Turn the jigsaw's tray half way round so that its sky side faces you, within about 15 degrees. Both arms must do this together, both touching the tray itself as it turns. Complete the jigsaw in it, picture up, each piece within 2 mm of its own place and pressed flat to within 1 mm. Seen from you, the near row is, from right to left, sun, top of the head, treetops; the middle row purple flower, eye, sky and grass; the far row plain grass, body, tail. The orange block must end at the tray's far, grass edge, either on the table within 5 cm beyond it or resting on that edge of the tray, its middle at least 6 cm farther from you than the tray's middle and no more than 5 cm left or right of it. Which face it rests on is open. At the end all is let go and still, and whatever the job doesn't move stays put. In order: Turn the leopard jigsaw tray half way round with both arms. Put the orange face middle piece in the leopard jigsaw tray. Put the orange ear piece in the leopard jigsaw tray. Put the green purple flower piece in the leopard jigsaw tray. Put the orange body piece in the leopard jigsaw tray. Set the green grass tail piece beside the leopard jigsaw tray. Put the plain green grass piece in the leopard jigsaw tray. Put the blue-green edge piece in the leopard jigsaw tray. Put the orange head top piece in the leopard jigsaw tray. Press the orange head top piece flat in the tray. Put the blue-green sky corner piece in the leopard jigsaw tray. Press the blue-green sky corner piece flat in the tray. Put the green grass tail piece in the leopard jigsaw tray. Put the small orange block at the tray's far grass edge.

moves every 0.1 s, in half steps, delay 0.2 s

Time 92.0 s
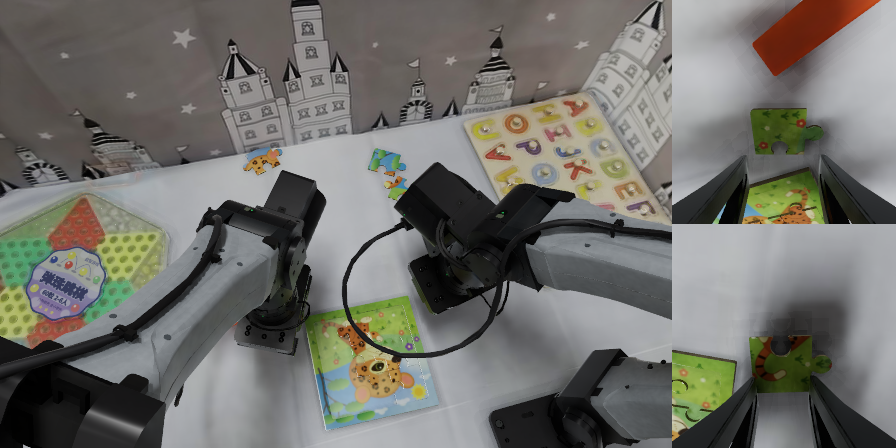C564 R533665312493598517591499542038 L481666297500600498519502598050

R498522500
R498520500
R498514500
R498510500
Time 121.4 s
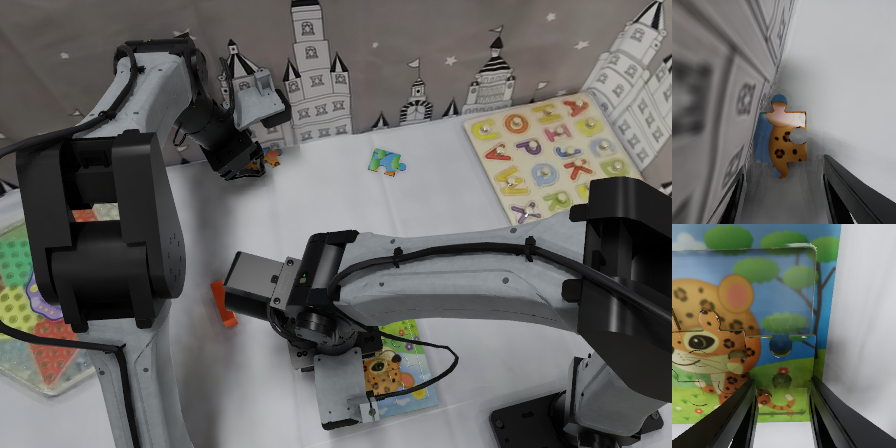C564 R498668290501600500402501479038 L468666362533593517550498413054

R511502506498498498490
R515502507
R510502502
R505502497
R501502494
R503502497
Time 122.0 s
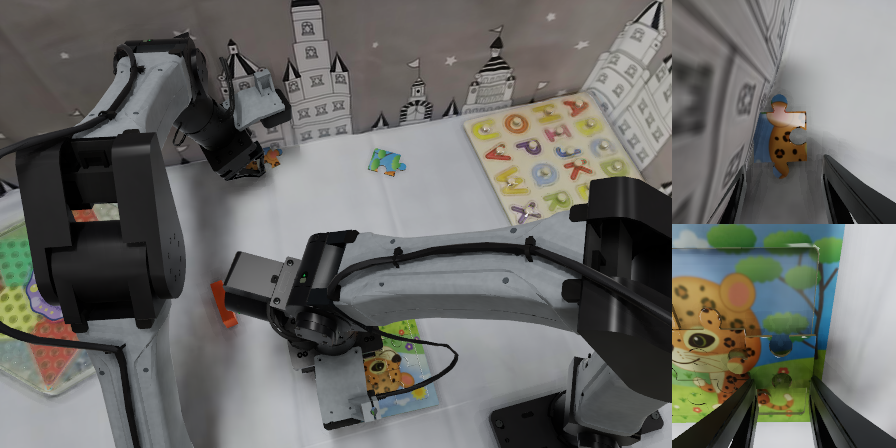C564 R498668290501600500403501477038 L468666362533593517550498413054

R503502497
hold
hold
hold
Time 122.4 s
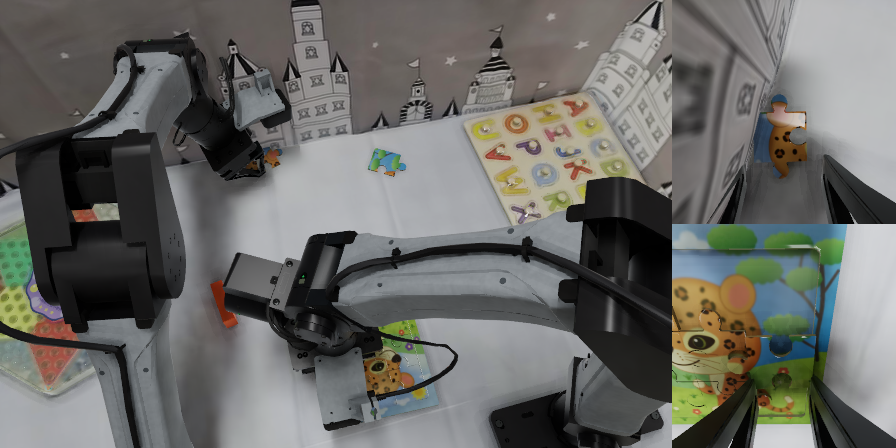C564 R498668290502600500403501477038 L468666362533593517550498413055

R507500497500504500490
R511498498502506502490
R506500499
R502500500
R500496502
R500494502
R500494502
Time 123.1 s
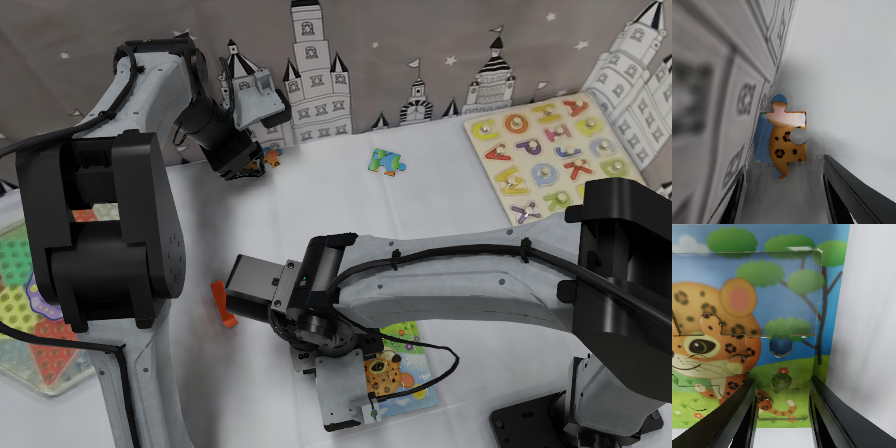C564 R499669290502600500402502479038 L468666362533593517550498413054

R500494502
R500494502
R500494500
R500496502
R500496502
R502496500
R502496500
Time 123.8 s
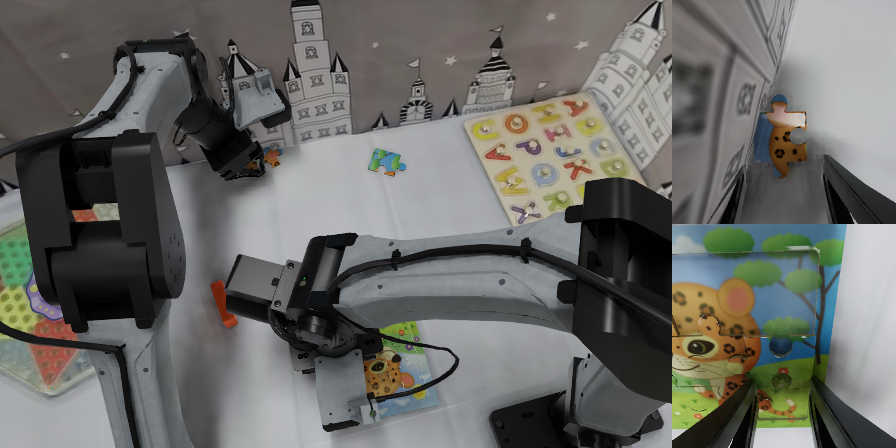C564 R498669290501600500402501479038 L468666362533593517550498413054

hold
R504502501
R504504501
hold
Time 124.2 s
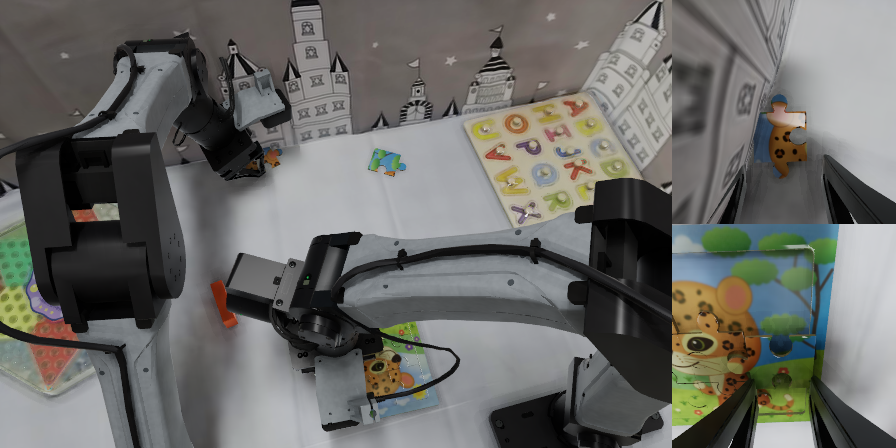C564 R498668290500600500402500480038 L468666362533593517550498413055

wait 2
R503500507500498500490
R504500511500496500490
R503500507
R498500498
